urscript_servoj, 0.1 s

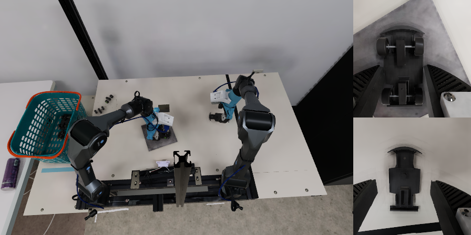R joints -13 105 -74 14 65 -99, 345 -298 188, 2 21 -98, 99 -14 -1, 73. L joints -38 108 -73 -13 55 71, 267 23 163, -4 -19 -98, -98 21 0, 49. Camera -172 -49 1061, 50 -2 -86, -5 -100 -1
servoj([-0.2187, 1.8383, -1.2886, 0.2458, 1.1328, -1.7313]) # right
rq_move(60) # right
servoj([-0.6710, 1.8924, -1.2683, -0.2230, 0.9547, 1.2455]) # left
rq_move(124) # left

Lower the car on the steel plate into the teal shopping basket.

rq_move(57) # right
servoj([-0.6656, 1.8837, -1.2819, -0.2225, 0.9802, 1.2422]) # left
rq_move(159) # left
